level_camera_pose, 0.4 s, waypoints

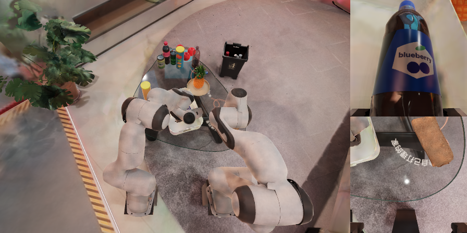R 290 952 492, 2 100 -3, 100 -2 -1, 78. L 98 1190 682, 6 83 55, 93 -25 27, 62. Camera 1251, 0 87 49, 100 0 0
R573738373502600497600498499078 L525797421506583555593475527062

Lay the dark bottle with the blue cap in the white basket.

L525800422504582557593476528051
